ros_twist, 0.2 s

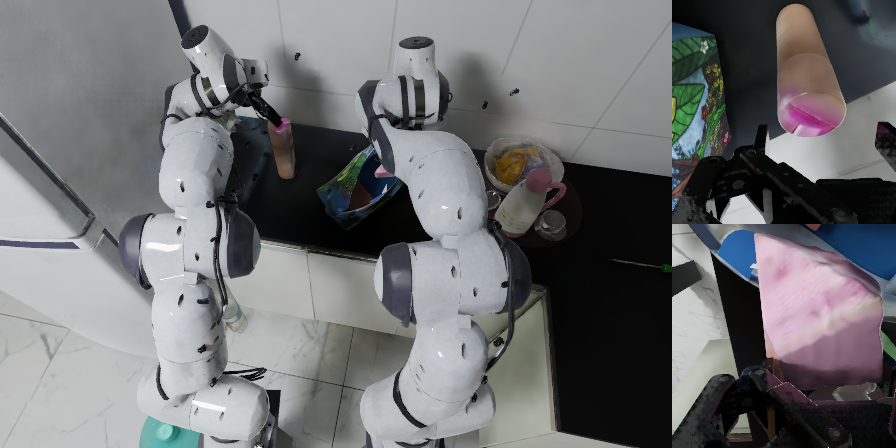R 594 -224 259, -5 -11 -99, 97 -24 -2, 73. L 747 167 273, 29 -28 -91, 71 71 0, 82. Camera -121 -50 1087, 53 2 -85, 2 -100 -1

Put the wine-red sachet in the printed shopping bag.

right_twist: {linear: {x: 0.014, y: 0.044, z: 0.012}, angular: {x: -0.27, y: 0.07, z: -0.34}}
right_gripper: {position: 0.033}
left_twist: {linear: {x: 0.000, y: 0.000, z: 0.000}, angular: {x: 0.00, y: 0.00, z: 0.00}}
left_gripper: {position: 0.082}
